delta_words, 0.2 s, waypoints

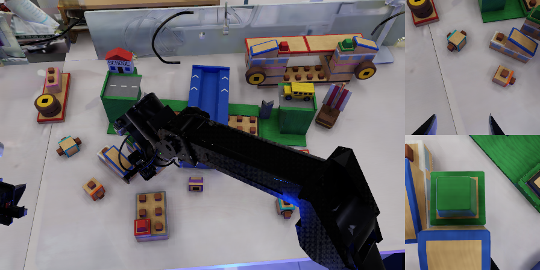R -105 651 380, -35 87 34, 70 0 72, 31. L -320 533 255, 18 71 68, 97 -1 -25, 42. Camera 710, 1 83 56, 100 -1 0

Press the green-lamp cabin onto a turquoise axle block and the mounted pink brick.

R right 25 up 49 near 5 tipaway 1 ccw 4 close 31 L right 0 tipaway 0 open 1
